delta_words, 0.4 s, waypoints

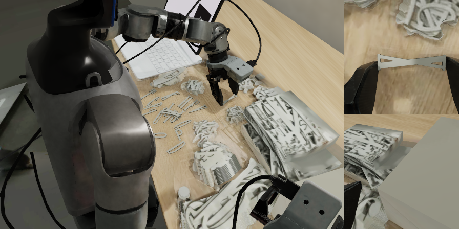R 206 451 237, 59 31 74, 77 6 -64, 82. L 147 604 624, 28 90 -33, -77 0 -64, 51. Camera 622, 0 73 68, 100 0 0

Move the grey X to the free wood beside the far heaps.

R right 0 L right 2 down 7 away 2 tipaway 1 close 5
